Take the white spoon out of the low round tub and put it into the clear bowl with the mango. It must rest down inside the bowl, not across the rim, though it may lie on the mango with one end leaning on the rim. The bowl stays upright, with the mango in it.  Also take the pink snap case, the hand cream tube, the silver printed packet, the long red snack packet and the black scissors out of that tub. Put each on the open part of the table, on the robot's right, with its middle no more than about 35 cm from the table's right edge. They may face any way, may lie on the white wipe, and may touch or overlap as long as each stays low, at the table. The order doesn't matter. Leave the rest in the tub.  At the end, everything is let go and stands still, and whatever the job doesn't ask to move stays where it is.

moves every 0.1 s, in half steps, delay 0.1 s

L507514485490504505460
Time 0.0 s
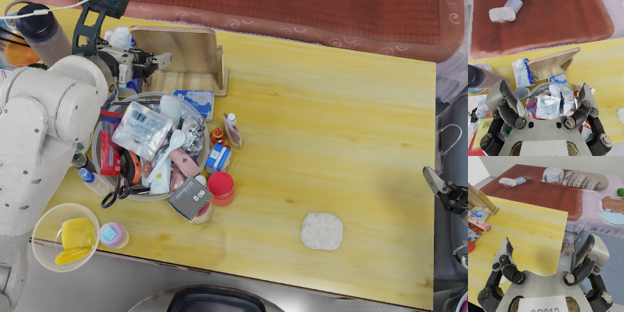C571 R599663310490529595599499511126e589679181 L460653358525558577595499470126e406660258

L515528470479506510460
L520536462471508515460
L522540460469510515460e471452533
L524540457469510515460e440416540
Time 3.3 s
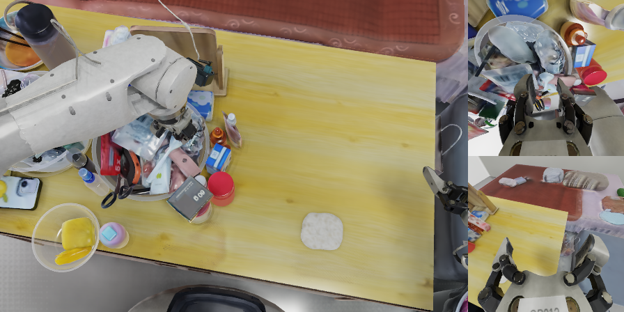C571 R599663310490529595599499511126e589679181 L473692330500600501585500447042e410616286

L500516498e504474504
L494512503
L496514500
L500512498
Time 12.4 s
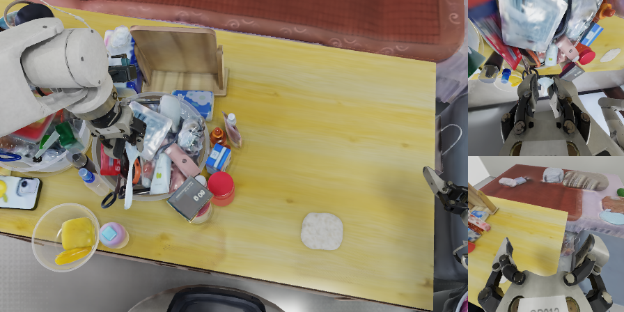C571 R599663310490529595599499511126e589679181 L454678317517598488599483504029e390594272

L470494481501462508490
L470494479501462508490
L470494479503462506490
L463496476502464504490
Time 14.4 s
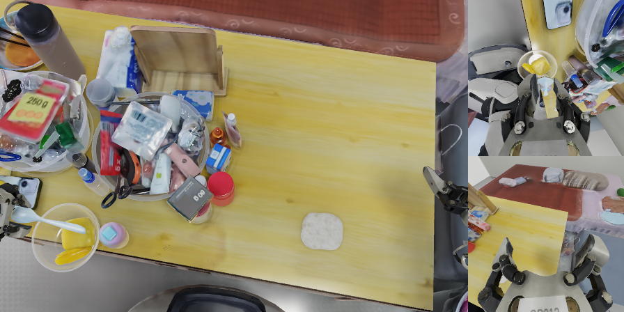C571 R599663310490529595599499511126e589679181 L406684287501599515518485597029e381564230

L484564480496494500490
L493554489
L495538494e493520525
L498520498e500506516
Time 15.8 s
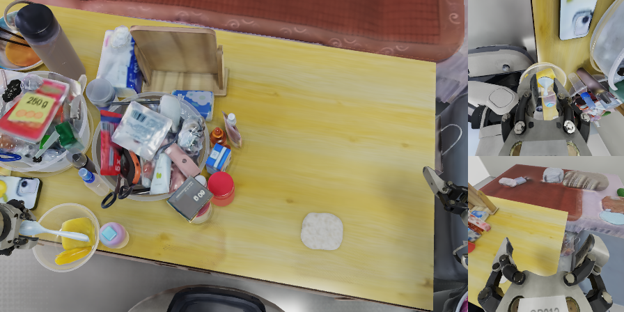C571 R599663310490529595599499511126e589679181 L403699283500599514514486598029e376573236

L500516498
L500516500
L500516500
L500512500
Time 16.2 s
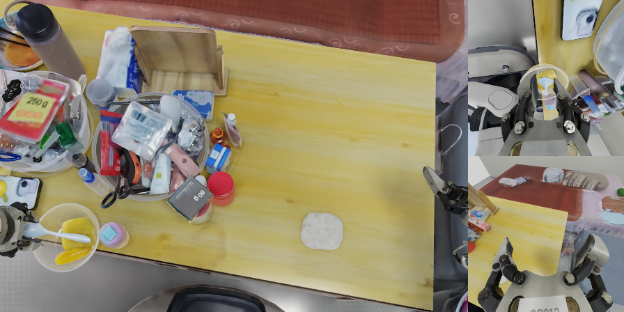C571 R599663310490529595599499511126e589679181 L403702283500599514514486598029e375575236

L498512500
L498514500
L498512500
L500512500
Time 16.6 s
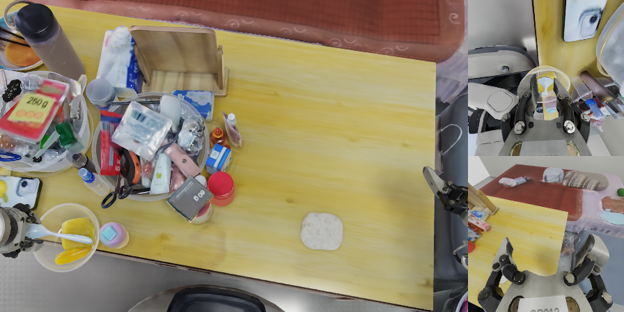C571 R599663310490529595599499511126e589679181 L403704283500599514514486598029e374578237

L498512502
L500512500e501506508
L498506500e503500508
hold
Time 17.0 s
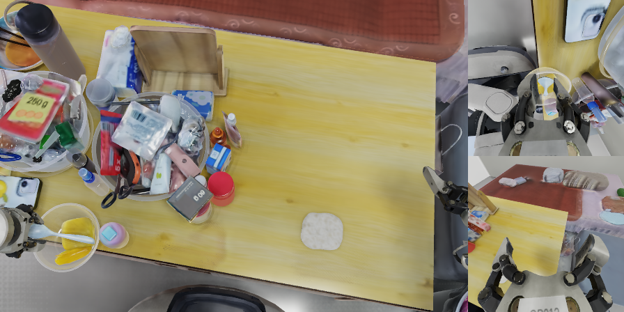C571 R599663310490529595599499511126e589679181 L403706283500599514514486598029e373580238

hold
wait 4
L500498500500500500516
L500498500500500500516
L500498500500500500514
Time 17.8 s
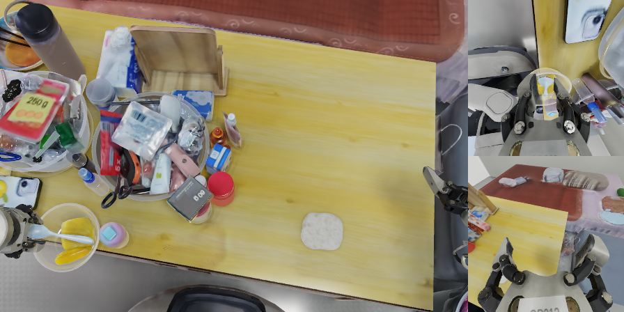C571 R599663310490529595599499511126e589679181 L403706283500599514514486598041e374579238

hold
hold
hold
L502476500500500500492
L502452498500500500492
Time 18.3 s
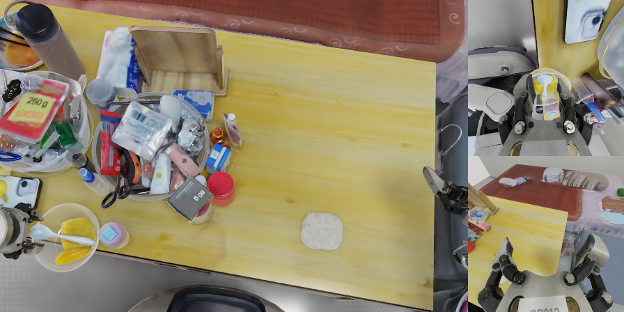C571 R599663310490529595599499511126e589679181 L403705283500599514513486598043e375577238

L502418504502502500495
L507398505
L531402527500510504500e557422484
L557416544499518506500e547450507
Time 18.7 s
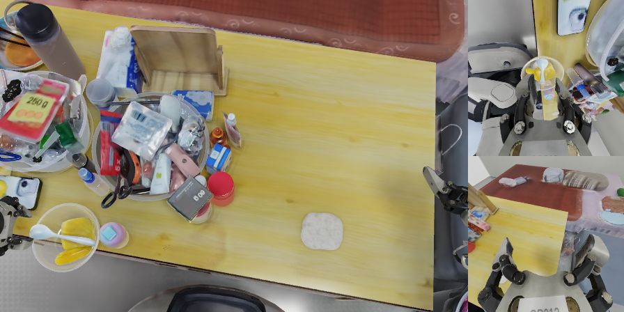C571 R599663310490529595599499511126e589679181 L406687285500599513514487598037e383564235

L583446560499528508500
L593470567501532508500
L605486565499532506500
L607492561499532506500
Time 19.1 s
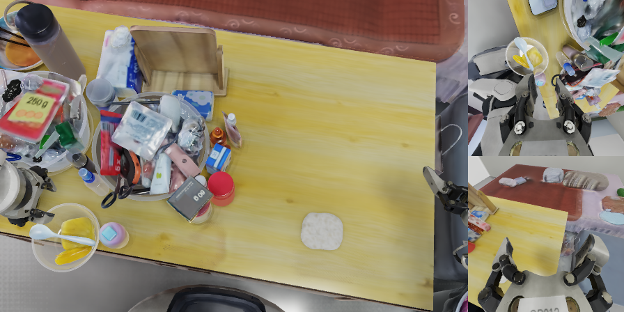C571 R599663310490529595599499511126e589679181 L423679296497599512534489594037e391560245

L608496557499532508500e582490596
L610500551497530508500e600488590
L613504545497528508500
L613506543497528506500
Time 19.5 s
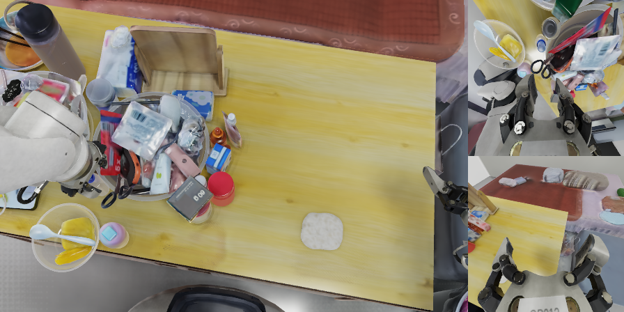C571 R599663310490529595599499511126e589679181 L445678307494599511552493585037e407559262

L615508538497530506500
L616508536499528506500
L610518533499528506500
L602526534497528506500
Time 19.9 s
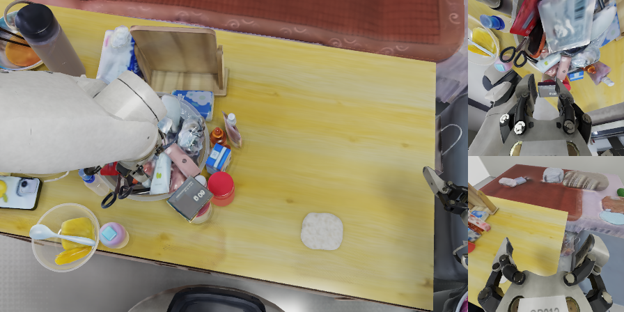C571 R599663310490529595599499511126e589679181 L467680314492599511569497573037e426562273

L567544525496518504500
L540556518500506500500e559536528
L515552507e542524518
L500536504
